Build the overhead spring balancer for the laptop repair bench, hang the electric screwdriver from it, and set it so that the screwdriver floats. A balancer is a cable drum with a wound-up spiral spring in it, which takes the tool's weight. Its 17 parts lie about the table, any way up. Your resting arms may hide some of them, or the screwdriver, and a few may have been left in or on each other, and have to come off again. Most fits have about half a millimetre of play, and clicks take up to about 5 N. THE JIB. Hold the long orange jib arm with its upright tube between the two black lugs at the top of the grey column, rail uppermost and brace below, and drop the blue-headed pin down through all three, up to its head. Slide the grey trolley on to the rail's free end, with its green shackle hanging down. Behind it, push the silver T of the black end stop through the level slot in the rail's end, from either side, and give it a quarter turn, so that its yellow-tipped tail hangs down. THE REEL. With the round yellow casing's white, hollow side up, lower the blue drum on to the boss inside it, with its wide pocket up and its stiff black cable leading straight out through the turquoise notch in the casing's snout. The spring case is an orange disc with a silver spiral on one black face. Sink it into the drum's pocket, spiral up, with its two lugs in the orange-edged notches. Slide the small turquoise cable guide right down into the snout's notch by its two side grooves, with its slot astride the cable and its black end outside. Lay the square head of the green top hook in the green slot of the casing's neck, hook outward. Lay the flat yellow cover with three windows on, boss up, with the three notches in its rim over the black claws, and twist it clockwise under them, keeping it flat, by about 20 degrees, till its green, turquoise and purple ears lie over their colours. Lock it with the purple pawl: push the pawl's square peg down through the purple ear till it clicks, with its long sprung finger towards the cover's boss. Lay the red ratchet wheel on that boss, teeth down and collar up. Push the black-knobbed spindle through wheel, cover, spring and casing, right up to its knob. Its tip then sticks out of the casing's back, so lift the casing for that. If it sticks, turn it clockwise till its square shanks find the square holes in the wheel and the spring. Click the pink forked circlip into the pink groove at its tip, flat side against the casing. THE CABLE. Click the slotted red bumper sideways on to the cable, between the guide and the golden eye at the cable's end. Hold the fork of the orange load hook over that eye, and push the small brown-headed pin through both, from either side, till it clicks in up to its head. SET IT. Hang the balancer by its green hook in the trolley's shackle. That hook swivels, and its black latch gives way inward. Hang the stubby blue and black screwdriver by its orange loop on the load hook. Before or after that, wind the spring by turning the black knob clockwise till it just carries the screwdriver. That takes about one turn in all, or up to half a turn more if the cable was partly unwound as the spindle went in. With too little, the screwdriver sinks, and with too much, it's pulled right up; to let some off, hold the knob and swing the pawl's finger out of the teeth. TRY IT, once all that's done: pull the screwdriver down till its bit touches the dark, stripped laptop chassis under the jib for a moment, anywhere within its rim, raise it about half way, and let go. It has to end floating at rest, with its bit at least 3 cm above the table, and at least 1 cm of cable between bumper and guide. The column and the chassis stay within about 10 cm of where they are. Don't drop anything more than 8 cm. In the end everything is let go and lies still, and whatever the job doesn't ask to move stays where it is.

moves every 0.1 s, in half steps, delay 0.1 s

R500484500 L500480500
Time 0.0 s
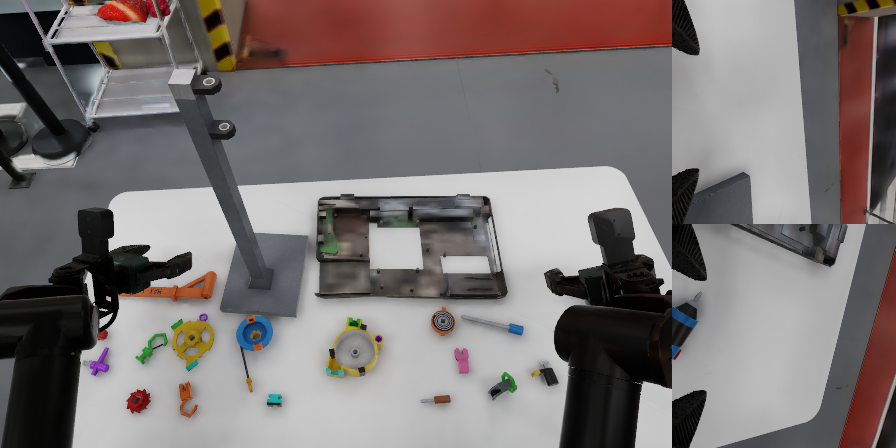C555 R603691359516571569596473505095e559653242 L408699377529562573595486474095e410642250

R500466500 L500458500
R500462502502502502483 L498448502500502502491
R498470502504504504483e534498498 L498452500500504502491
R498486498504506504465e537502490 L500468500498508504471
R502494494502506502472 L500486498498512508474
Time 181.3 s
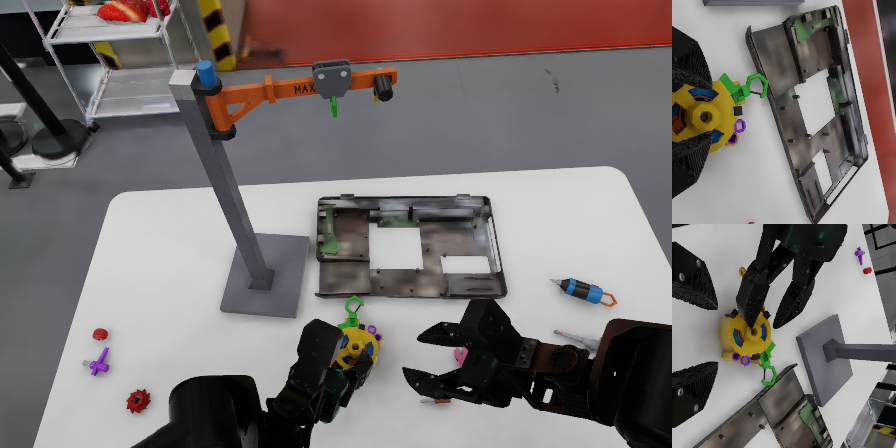C555 R519681313436567537551501586051e622611237 L496696322534564569590500456048e402642238

L497516478512502493524
L498506490523502489520
L493520480516502491515
L495520478514500491525
L495514486520500491520
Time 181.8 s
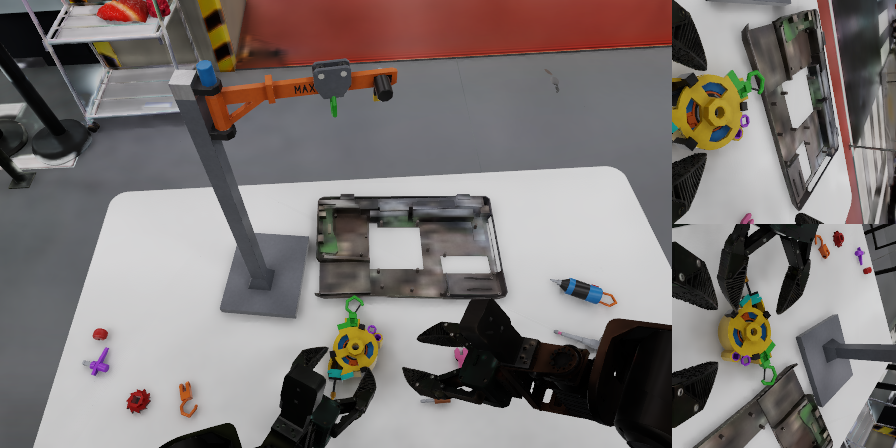C555 R519681313436567537551501586051e622611237 L495698319540547578589500454077e397642228

L499516484510500494515
L501514488500500500507
hold
hold
hold
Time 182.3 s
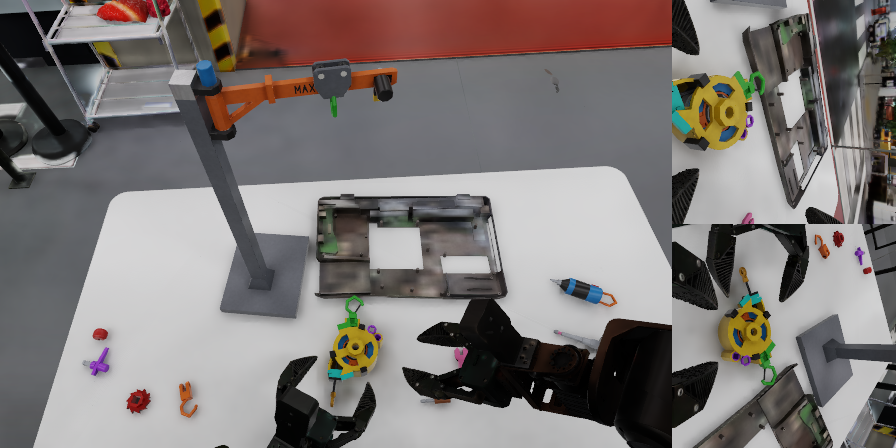C555 R519681313436567537551501586051e621612239 L495700318541541581589500454095e397643224

hold
R498502504e496504506
R489512518494502496500e485514525
R475522531488506491500e465528552
R456518538486506489500e448530578
R442514531487500485500e433522595
R437504525487494479500e423510606
R439494515489488473500e415494606
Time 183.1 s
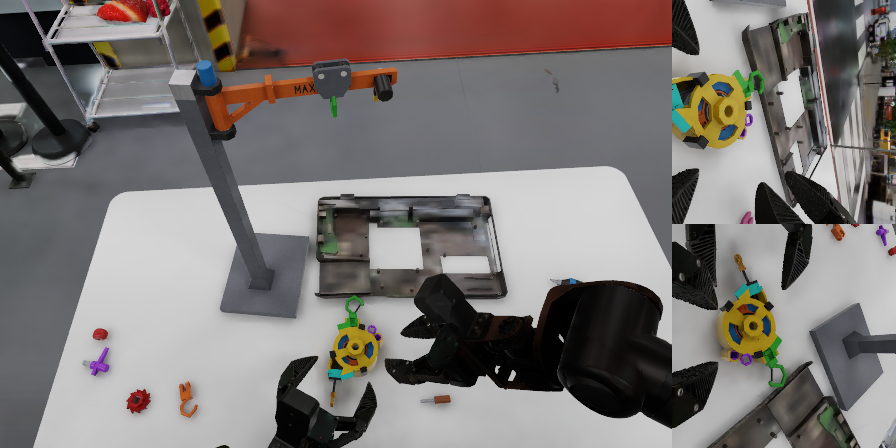C555 R513688318446579530554505584051e611617253 L495700317542541581589500454095e398643224

R449482512493484474500e419480596
R462478506497484478500e434476573
R478482507501490486500e458480544
R488490503500496494500e481490519
R500498502
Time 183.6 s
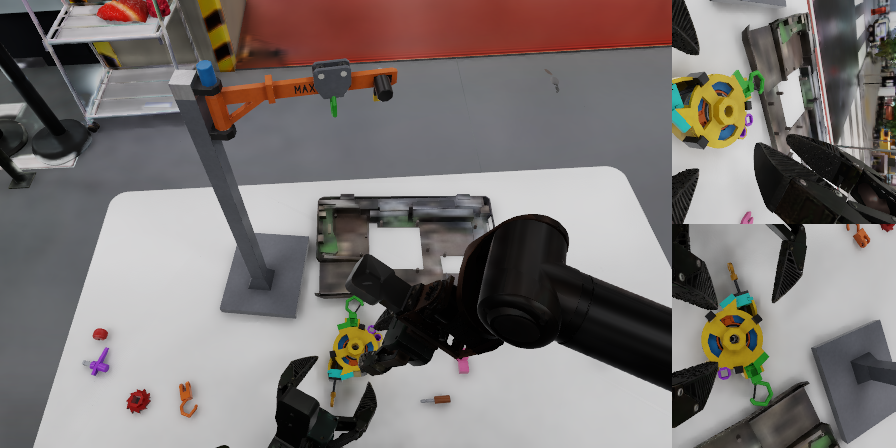C555 R504686319459589520546501589051e596614271 L495700317542541581589500454095e398643224

hold
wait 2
R492516504 L506506510
R486532507 L511510521
R482542507 L513512531
R482542505 L511512531
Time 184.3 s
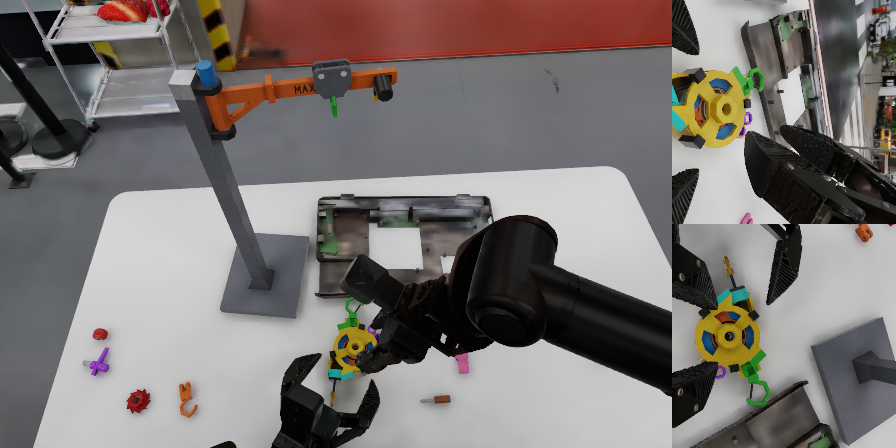C555 R502690321460589521546500589051e593615273 L497701320542541581589500454095e400644225

R484536505 L509510526
R490522502 L505506518
R494518502 L503504516
R492518504 L503506516
R492520502 L503506514
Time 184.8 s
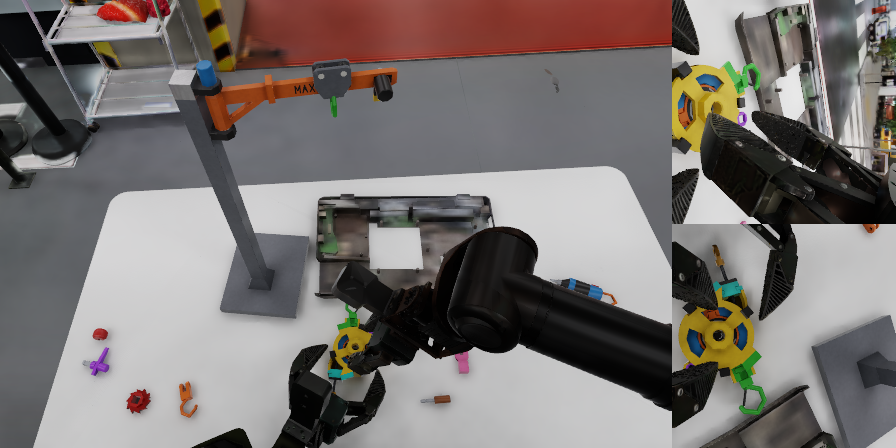C555 R499696323460589520546500589051e590617273 L499703324542541581589500454095e403646228

R492516500 L503504514
R496510500 L502502510
R494510500 L501502512
R494512504 L501504514
R494510500500500500460 L502502510
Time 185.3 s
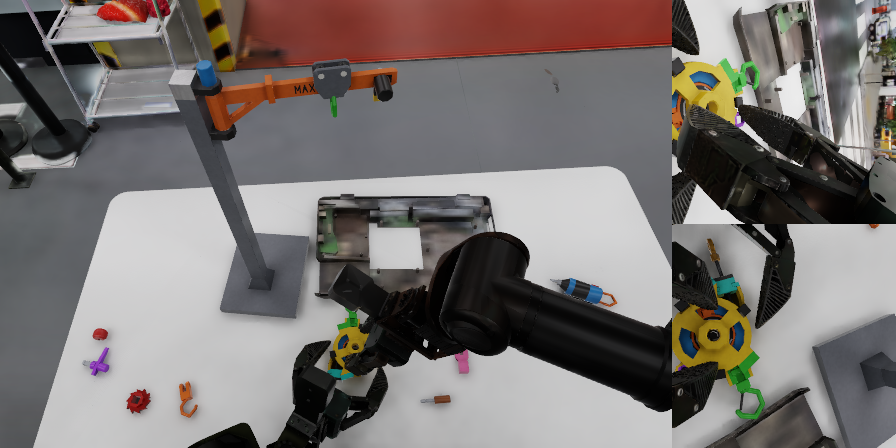C555 R498699323460589520546500589051e589618273 L500705326542541581589500454095e405647229

R498506498502500500460 L498500506
R500502500502500500460 L498498504
R500502498500500500474 L498498504
R502502500500500500474 L498498504
R502502500500500500474 L498498504
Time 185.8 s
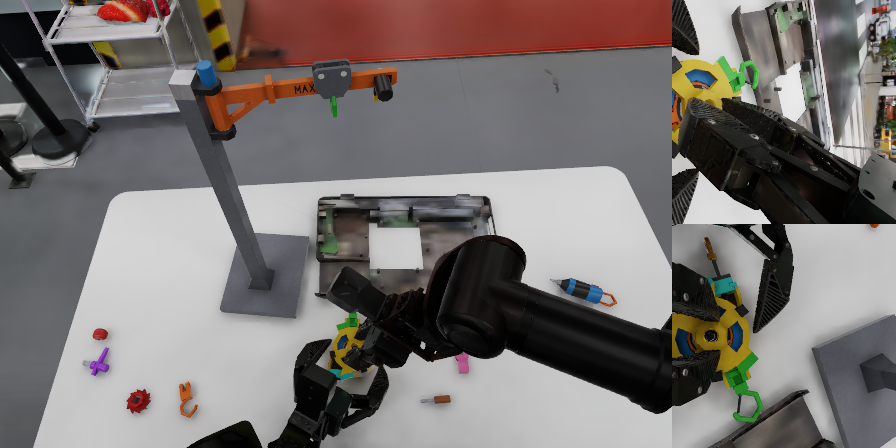C555 R497700323459589521545500589028e588619273 L501705327542541581589500454095e406647229

R502504500 L498500504
R502506500
R502506498
R502506498
R502506498
R502506498
R502506498
R502506498
R502506498
R502506498
R502506498
R502506498
R502506498
R502506498
R502506498
R502506498 L500498500500500498494
R502506498 L500498500500500498494
R502506498 L498502498500500500494
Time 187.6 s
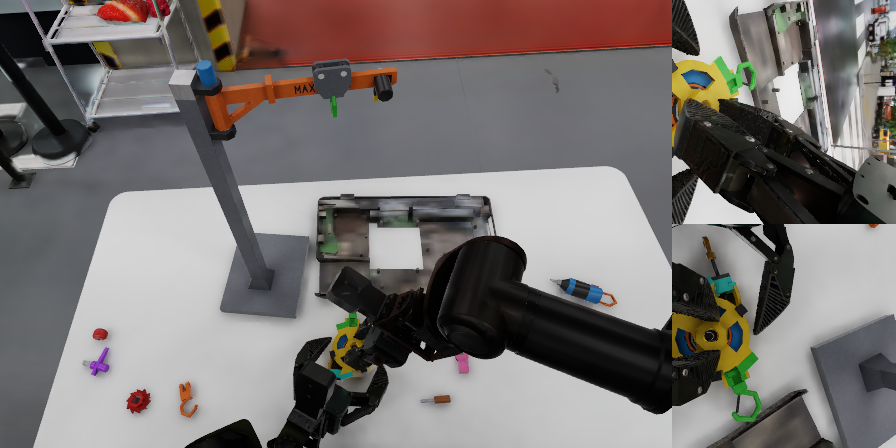C555 R497700323459589521545500589028e588619273 L500704328542540581589500454093e406647229

R502506498 L498504498500500500489
R502506498 L498502498500500500489
R502506498 L500500498500500500489
R502506498 L502500498500500500489
R502506498 L502500498500502500489
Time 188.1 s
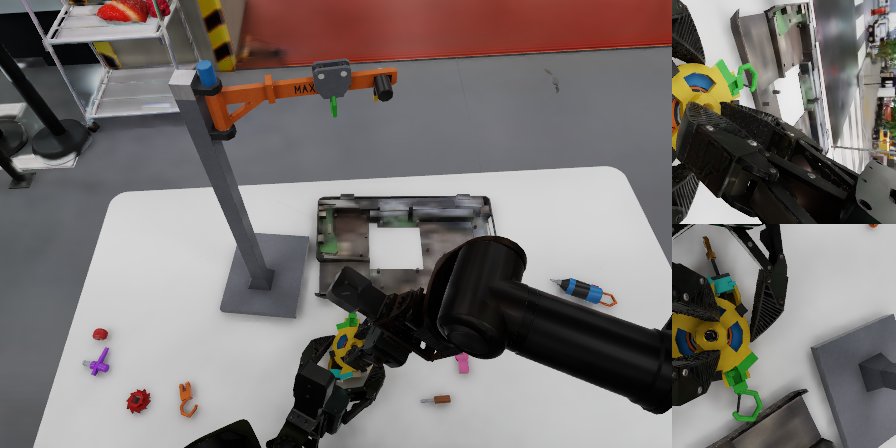C555 R497700324459589521545500589028e588619273 L500705328541540582589500455080e406647229

R502506498 L502500498500502500494
R502504496 L502500498500500500494
R502504496 L502500498498500500494
R502506498 L502500498498500500504
R502506498
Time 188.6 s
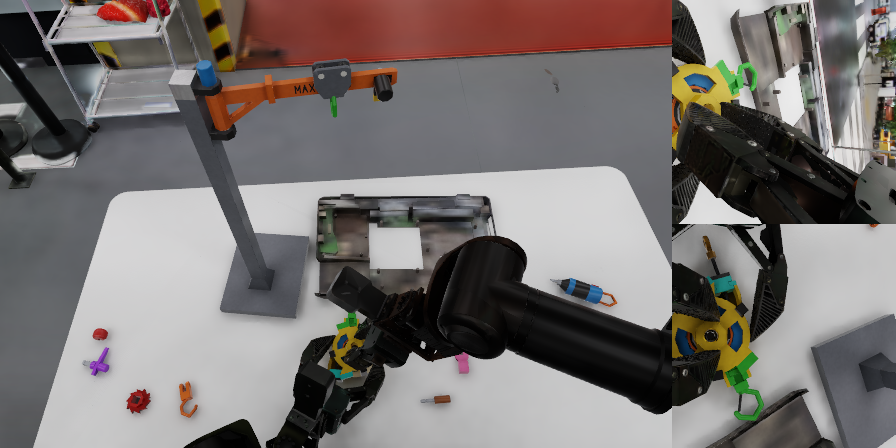C555 R497700324459589521545500589028e588619273 L500705328541541581589500455080e405647229

R502504498
R502504498
R502504498
R502504498
R502504498
R502504498
R502504498
R502504498
R502504498
R502504498
R500504496
R500504494
R498504492
R498504490
R500504490
R503504488
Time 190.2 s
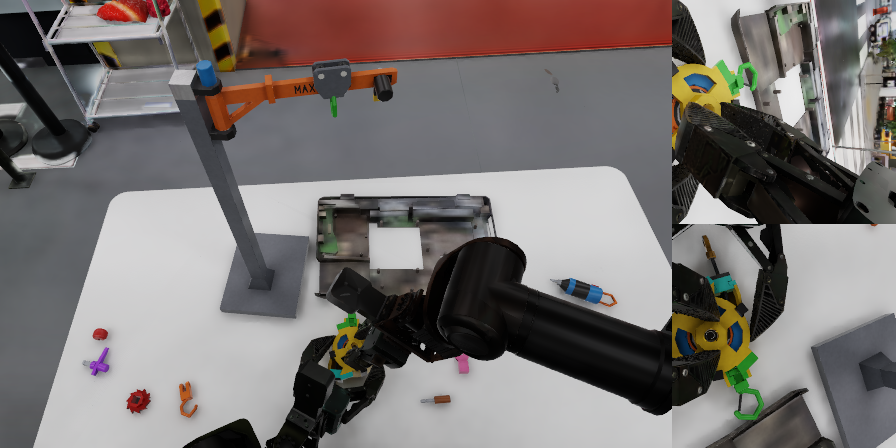C555 R497700323460589522546499589028e588619273 L500705328542541581589500455080e405647230

R504504490
R506506492
R504506494498502500490
R504504494498506500490
R504504494498508500490
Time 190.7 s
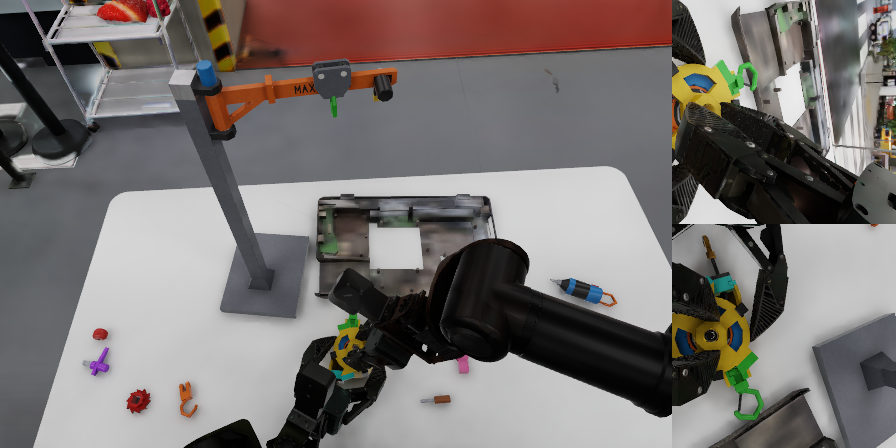C555 R498700323459589522547499588028e589619272 L500705327542541581589499454080e405647229

R504504496498510498490
R504504496498510498490 L496500504
R504504498498512500490 L496500504
R502504500498514500490 L496500504
R498504500498514500490 L496500504
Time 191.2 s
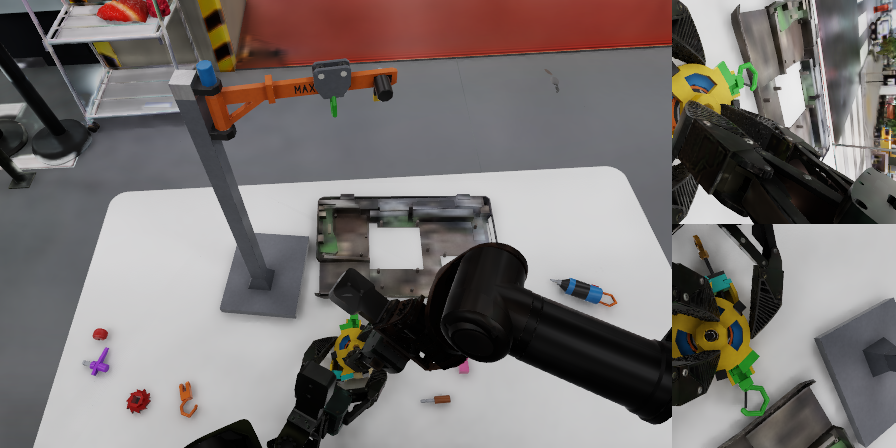C555 R498700323462589525555500584028e588622271 L501705327542541581589499454080e406647229

R496504502500514500490 L496500502
R496504502500514500490
R498504502498510500490
R500504502
R500504500
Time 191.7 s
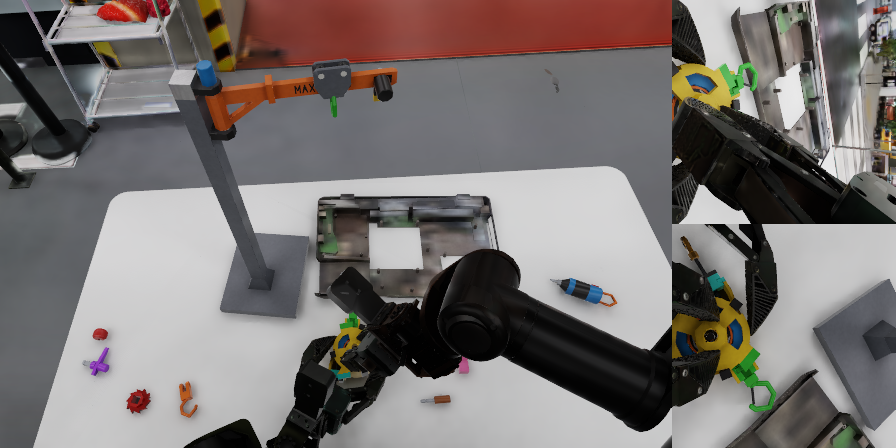C555 R497700323465589529563500578028e586626270 L500705327542541581589499454080e406647229

R500504500
R500504500
hold
R500504500
R500504500
R500504500
R502504500
R502504500
R500504500
R500504500
R500504500 L502500500500500500514
R502504500 L502500500500500500507
R502504500 L500500500500500500505
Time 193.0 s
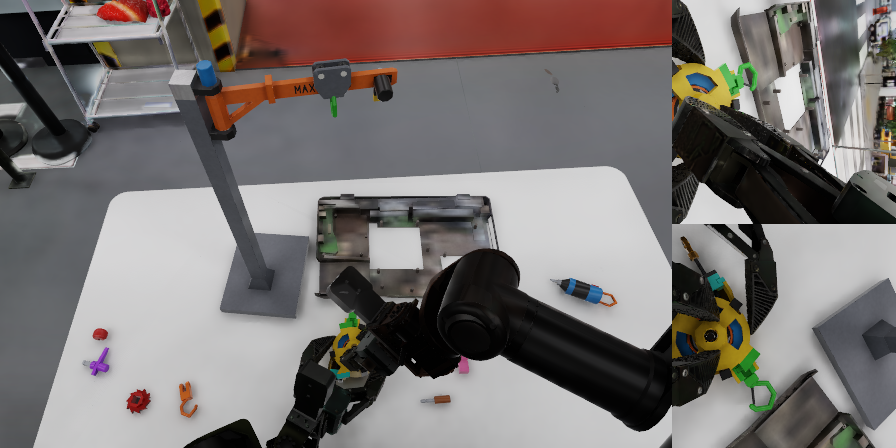C555 R497700323465589529563500578028e586626270 L500705327542541581589500454083e406647229

R502504500
R502504500
R502504500
R502504500
R502504500 L500504500
R502504500 L500506500
R502504500 L500510500
R502504500 L500514500
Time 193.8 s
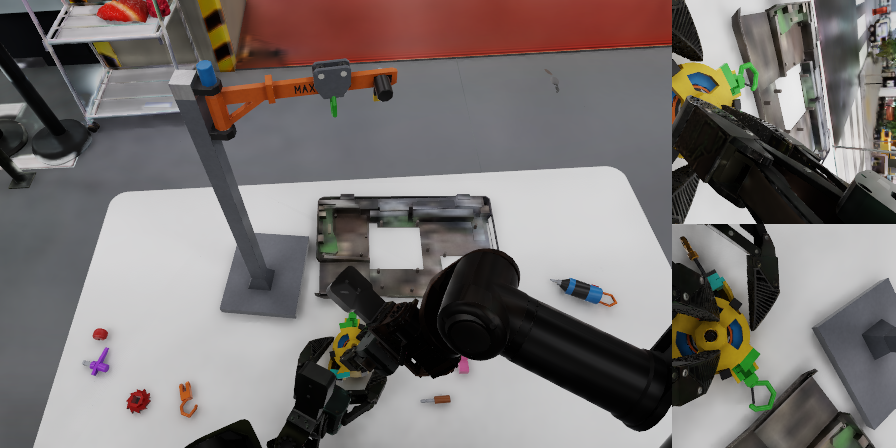C555 R497700323465589529563500578028e586626270 L500705327542541581589500455087e406647229

R502504500 L500514500
R502504498 L502512498
R502504498 L502506498500502500460
R502504500 L502504498500502500460
R502504500 L500502500500500500460
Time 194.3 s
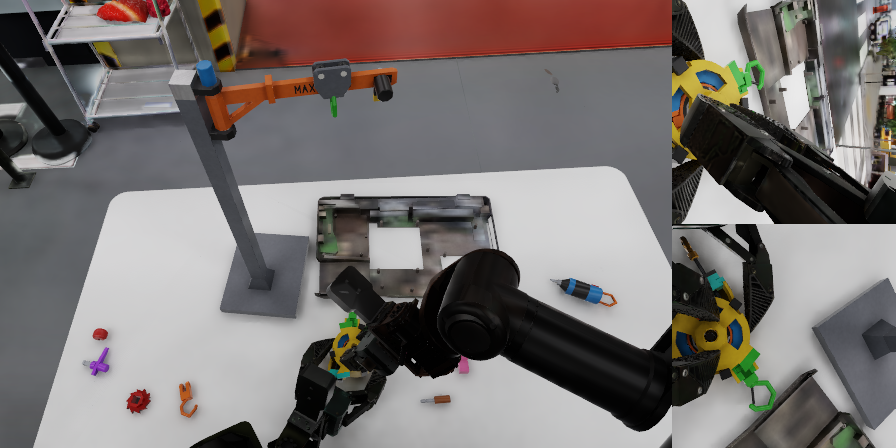C555 R497700323465589529563500577028e586626270 L500707327542541581589500454081e407648229

R502504498 L502502500500500500460
R502504498 L502502500500500500460
R502504498 L502502500500500500460
R502504498
R500504498
R500504498
R502504498
R502504498
R500504498
R500504498
R502504498
R502504498
R500504498
R500504498
R502504498
R502504498
R500504498500506500490
R502504498500512500490
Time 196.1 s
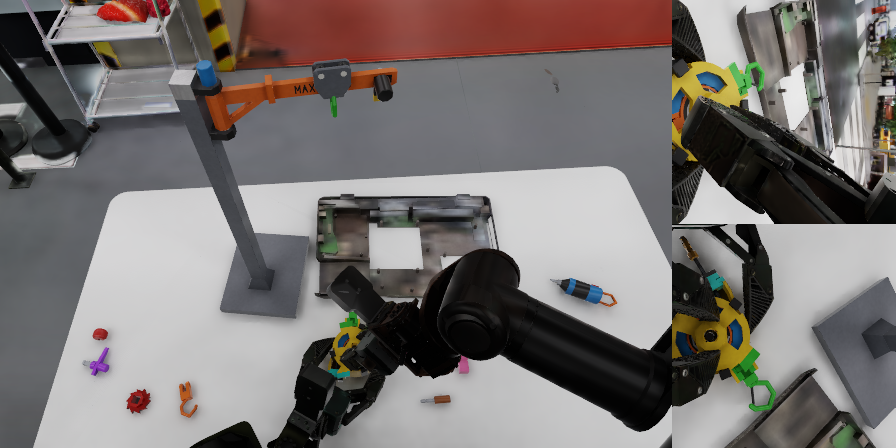C555 R497700324465589529564500577028e586626269 L500707328542540581589500454080e407648229

R500504498500516500490
R500504498500520500490
R500504498498522500490
R500504496498522500490
R500504498498518500490
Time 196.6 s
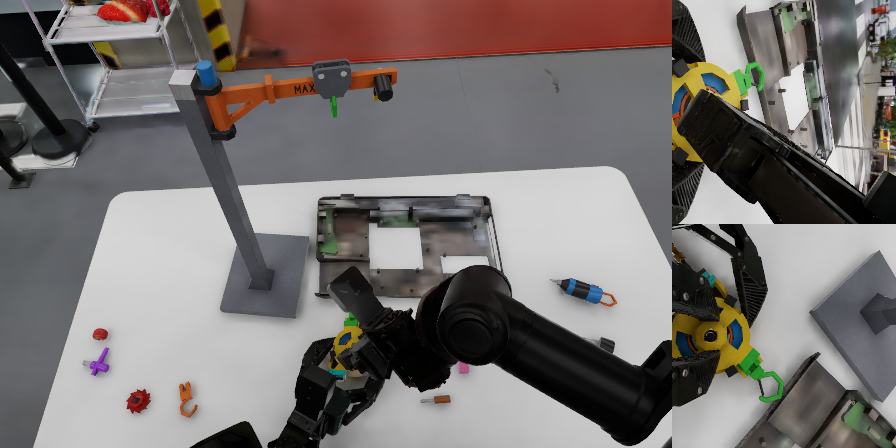C555 R498700324471589535576499565028e584631266 L500707328542540581589500454080e407648229

R500504496498516500490
R500504498498510500490
R498504496
R500504498
R500504498
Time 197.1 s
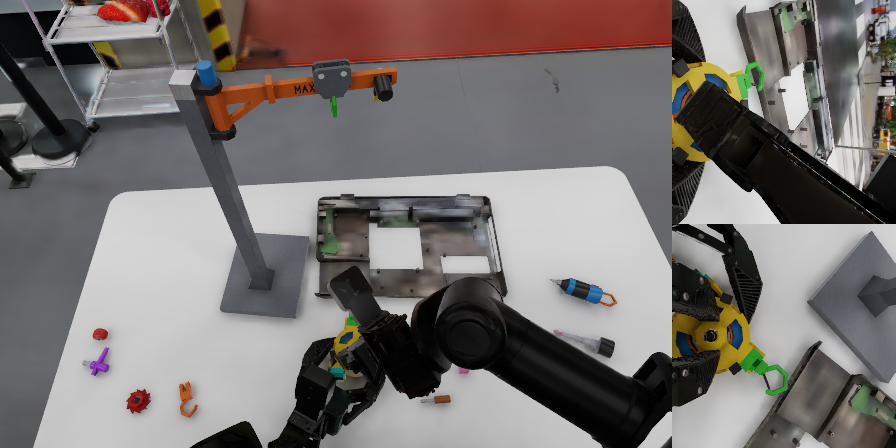C555 R498700324474589537581499558028e582633265 L500707328542540581589500454080e407648229

R500504498
R500504498
R500504498
R500504498
R500504498
R500504498
R500504498
R500504498
R500504498
R500502498
R500500498
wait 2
R498496498500498502514
R498494498500498502508
R502474498500498500510 L502500498500510500490
R504454500500498500506 L504498496500520500490
R524456505502488504500 L498496498500526502490
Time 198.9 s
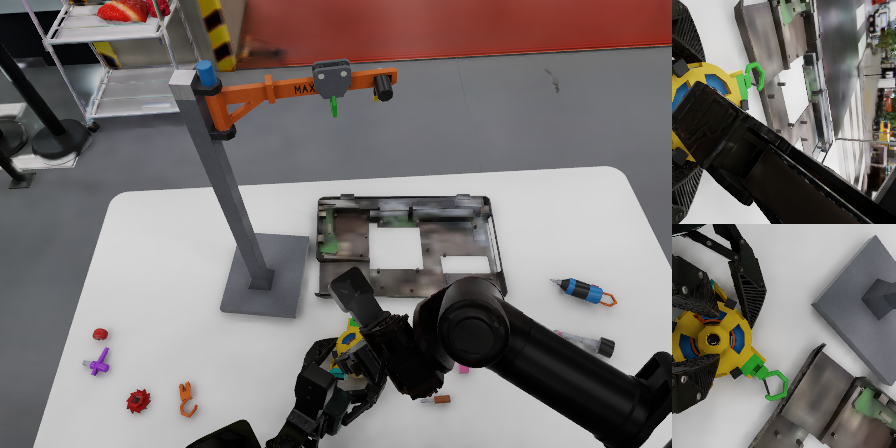C555 R498698322474590536581500559037e584632264 L501707327547540579586499449080e406647230

R546472502504476506496 L500494500500530500490
R572490505504472504495 L500494502502530500490
R576498502504470504500 L498494504502528500490
R560502503504478500500 L496494506502520502490
R558504501504478502500 L496494508502518502490
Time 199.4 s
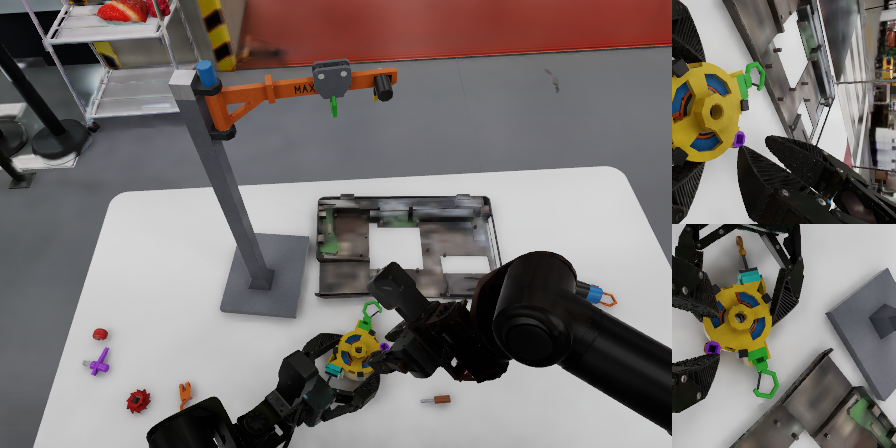C555 R511695321462588528565504576035e598624262 L503707325566541563569499428080e400642235

R558502497504470506500 L498494506502524500490
R562504503506478502500 L498494508504518500490
R558504499506478504500 L498494508504518500490
R562506493504470506500 L500494504502526500490
R562508499504478502500 L498494506502520500490
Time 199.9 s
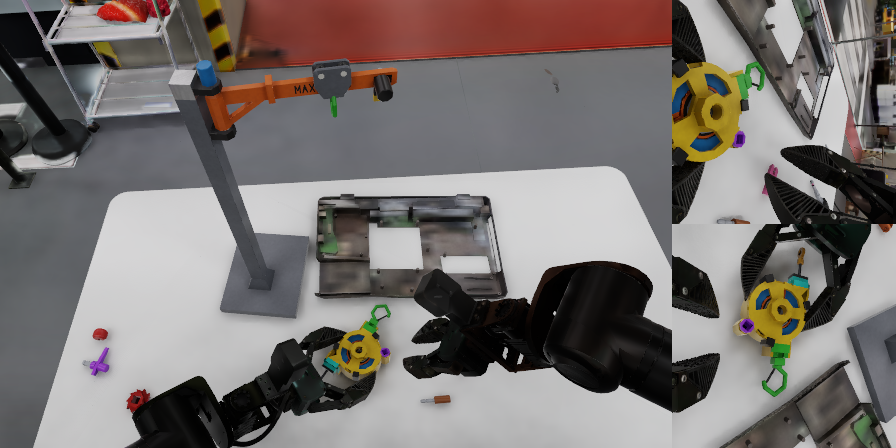C555 R523697319451585520545505589035e611614256 L504707324578541548553499415080e399639239

R560506501506480504500 L498496508504518500490
R562506495506472508500 L500496504504524500490
R562510497504480502500 L500496506502518500490
R554510497504482502500 L500496508502516500490
R544504496504478506500 L500498504502518500490
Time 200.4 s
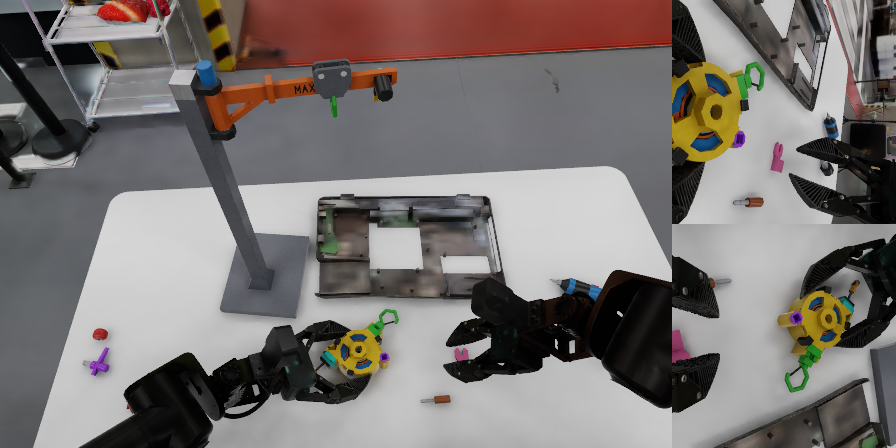C555 R537699318443581512524503597035e619608248 L504707323586541532535499406080e400638245

R552510498502484504500 L500498506502516500490
R538508500502488504500 L500498504502512500490
R530506499504488504500 L500500504502510500490
R524504499504490504500 L500500504502508500490
R520502499502494502500 L500500504502506502490
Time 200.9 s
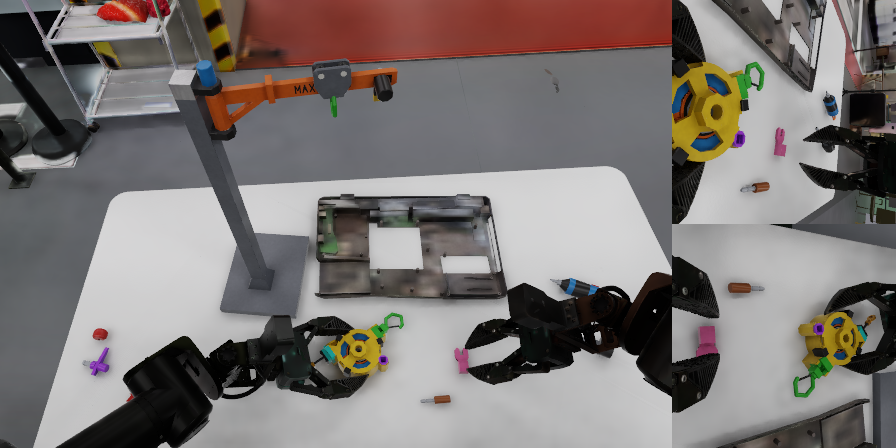C555 R547700317438578505510501600035e620607246 L504707323589540520523499403080e403638249

R518500499500494502500 L500500502502506502490
R516500499502494502500 L500500502502506500490
R516502501502494502500 L500500502502506500490
R514502499502492502500 L502502502502506500490
R508500502
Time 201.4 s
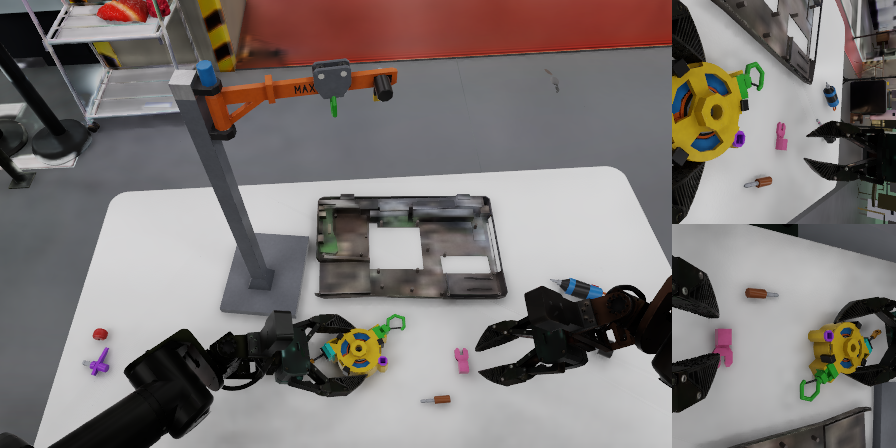C555 R551701316436577502504500600035e621607245 L505707323590540515517499401080e405638251

hold
R496498500
R496498500
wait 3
R488510501 L498500502500500502516
R478522501 L498500502500500502516
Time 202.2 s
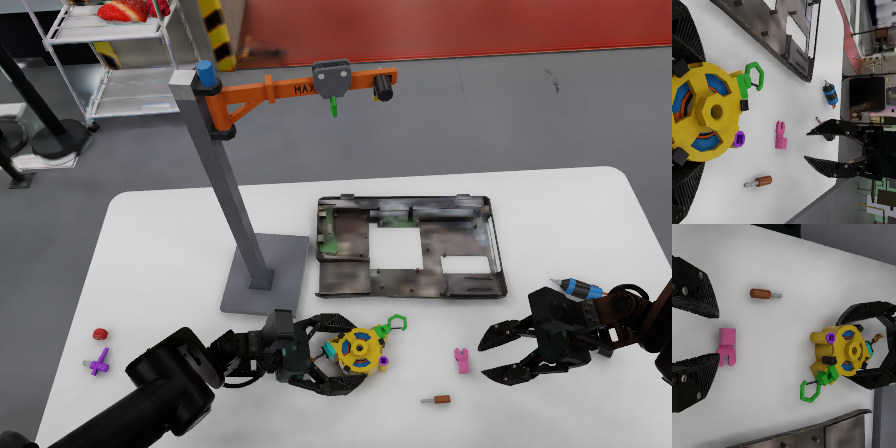C555 R551701316436577502503500600035e620608246 L505707323590540514516499401080e405638251

R472532499 L492496500502500500514
R474534497 L486488501502500498508
R480524497 L462480498
R488516499 L444468495
R496508502 L456476500
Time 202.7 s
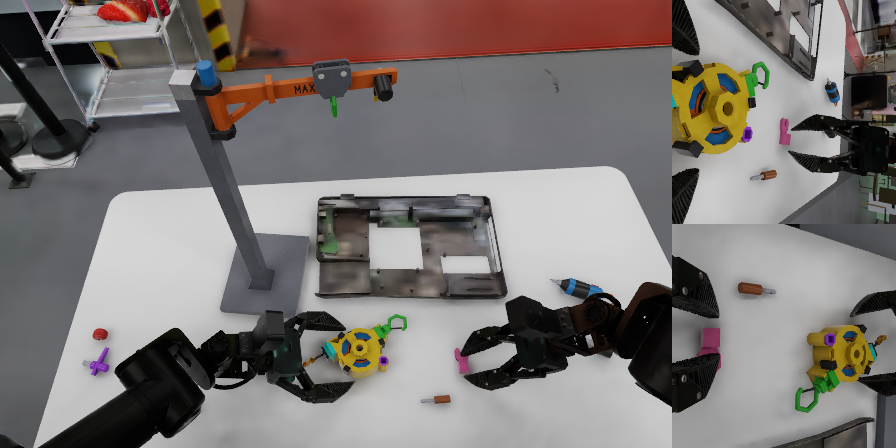C555 R545707316436576502502500600035e617612248 L499706322590541514516499401095e402636250

R500506500500502500466 L464476498502500502487
R502504500500502500466 L462470494502500502487
R502502500498502500475 L462470500504500506468
R502500500498502500483 L474474503504502506473
R502500500500500498483 L482472505504504506460
